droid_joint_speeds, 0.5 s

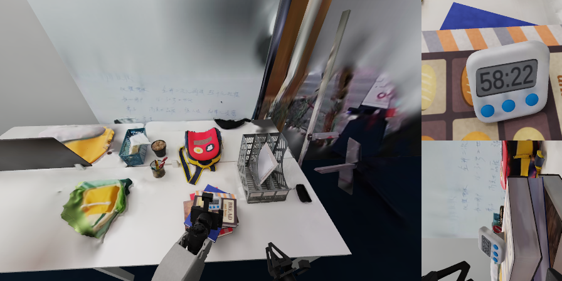R joints 40 -15 7 104 -93 -7 28, 337 -174 168, 94 33 -1, -1 -1 -100, 60. L joints -13 17 -26 -114 28 43 -27, 474 69 208, 74 -16 -66, -18 -98 4, 86. Torso joints -146. Base. Camera 159 59 913, 74 0 -67, 0 -100 0

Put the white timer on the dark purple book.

[0.00, 0.00, 0.00, 0.00, 0.00, 0.00, 0.00, 0.33, -0.36, 0.51, 0.37, -0.24, 0.26, -0.17, 0.15, 0.02, 0.000, 0.000, 0.000, 0.000]
